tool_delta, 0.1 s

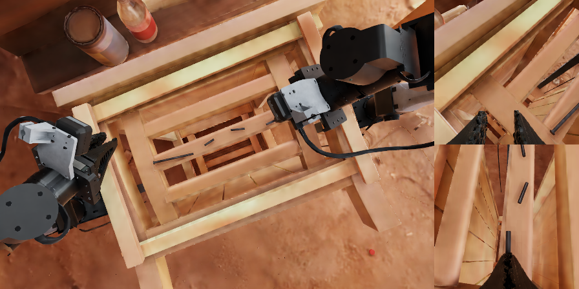R 102 509 76, -61 74 -28, -43 -1 90, 3. L -194 471 30, 41 66 63, 89 -14 -44, 23. Camera 811, -2 100 5, 100 2 0

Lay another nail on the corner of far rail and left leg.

R504494472498509498497 L506540492470506520499
